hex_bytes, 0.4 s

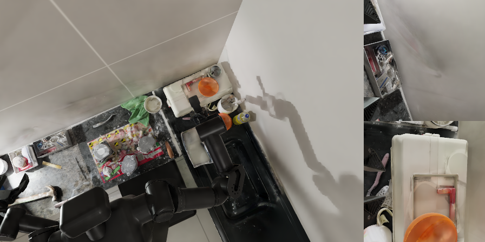R 86 1282 240, -8 92 40, 91 -10 40, 39. L -851 1198 -99, -5 58 81, 100 1 5, 103. Camera 1490, 0 99 14, 100 0 0

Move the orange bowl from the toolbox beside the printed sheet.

B65A3877770F7557819E3800800800800800800000
